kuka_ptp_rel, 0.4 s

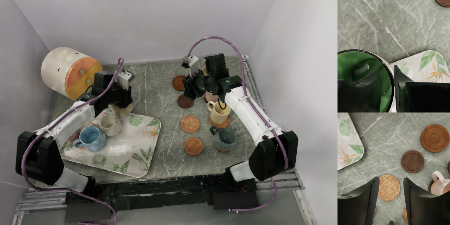R joints 16 82 74 -34 -25 -21, 357 -144 235, 55 58 -60, 73 -68 0, 39. L joints -21 89 64 -16 13 11, 381 123 159, 60 -48 -64, -61 -79 2, 14. Camera -140 -40 909, 50 -2 -87, -7 -100 -2

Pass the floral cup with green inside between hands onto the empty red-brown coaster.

R: PTP_REL {A1 0.88, A2 7.31, A3 7.70, A4 -0.16, A5 -5.55, A6 -1.96}
R: GRIP(38.8)
L: PTP_REL {A1 -5.39, A2 1.59, A3 0.65, A4 0.33, A5 2.49, A6 1.88}
L: GRIP(0.0)
